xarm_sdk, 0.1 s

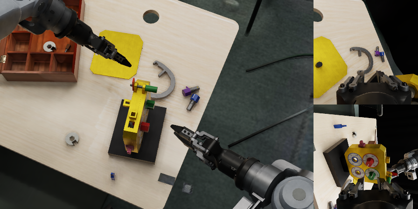R 396 111 159, 25 91 -32, 6 31 95, 31. L 526 301 115, 13 -69 -71, -34 -71 62, 29. Camera 108 33 1015, 35 15 -92, 40 -92 0
right.set_servo_cartesian([396.4, 111.0, 159.1, 108.6, 1.5, 165.3])
right.set_gripper_position(290)
left.set_servo_cartesian([526.3, 300.8, 114.6, 139.1, -18.9, -10.1])
left.set_gripper_position(276)

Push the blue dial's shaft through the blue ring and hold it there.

right.set_servo_cartesian([400.4, 103.7, 167.0, 112.4, -1.3, 165.2])
right.set_gripper_position(299)
left.set_servo_cartesian([538.2, 298.8, 109.7, 142.0, -17.8, -10.0])
left.set_gripper_position(279)
